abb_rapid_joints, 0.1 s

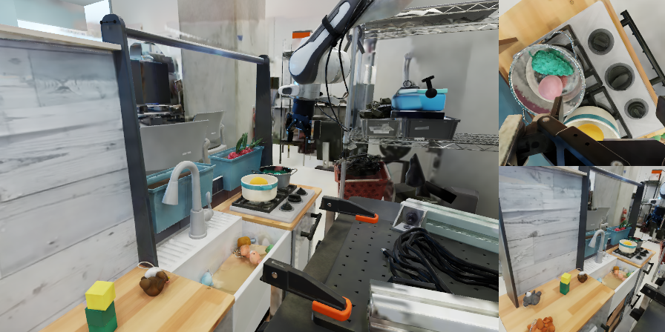R joints -58 53 23 -83 -24 140 -93, 576 -486 199, 14 -7 -99, -89 42 -16, 89. Camera 209 417 382, 51 -82 -25, -85 -53 0
MoveAbsJ [-58.5,53.1,22.8,-82.7,-24.1,140.3,-93.1], vmax, fine, tool0;
g_MoveTo 88.6;

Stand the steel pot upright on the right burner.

MoveAbsJ [-59.3,51.0,23.1,-85.8,-24.2,141.5,-93.2], vmax, fine, tool0;
